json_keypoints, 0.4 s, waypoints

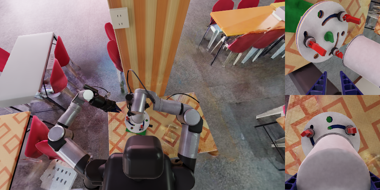R 372 18 452, 23 12 -97, 45 -89 -1, 88. L 401 162 396, -5 -68 -73, 17 -73 66, 22. Camera 37 -32 1314, 48 2 -88, 0 -100 -2
{"right": {"points": [344.3, 3.8, 567.6, 347.8, 66.7, 452.0, 396.1, -29.8, 451.4]}, "left": {"points": [407.6, 242.7, 483.8, 404.9, 146.2, 409.5, 397.6, 176.8, 381.9]}}

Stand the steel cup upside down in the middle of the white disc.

{"right": {"points": [346.2, 8.5, 564.5, 358.4, 53.7, 449.0, 389.9, -5.7, 448.6]}, "left": {"points": [407.7, 242.8, 483.7, 405.0, 146.2, 409.6, 397.6, 177.1, 381.6]}}
